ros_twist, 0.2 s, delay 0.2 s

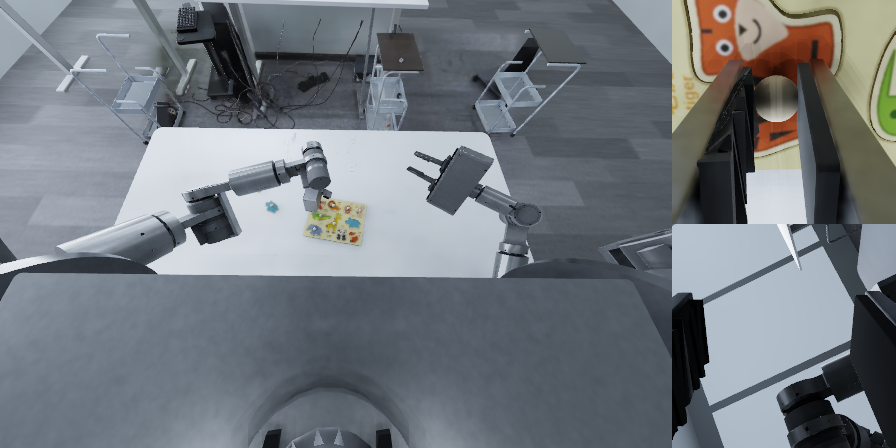R 472 -237 289, 60 79 -11, -39 17 -90, 41. L 477 58 23, 0 0 -100, -98 19 0, 11. Base. Head 0 68. Camera 63 0 794, 39 -2 -92, 1 -100 2

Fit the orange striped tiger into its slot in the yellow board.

right_twist: {linear: {x: 0.000, y: 0.000, z: 0.000}, angular: {x: 0.00, y: 0.00, z: 0.00}}
right_gripper: {position: 0.040}
left_twist: {linear: {x: 0.000, y: 0.000, z: 0.000}, angular: {x: 0.00, y: 0.00, z: 0.00}}
left_gripper: {position: 0.032}
cmd_vel: {linear: {x: 0.000, y: 0.000}, angular: {z: 0.00}}
head: {pan: 0.00, tilt: 0.00}
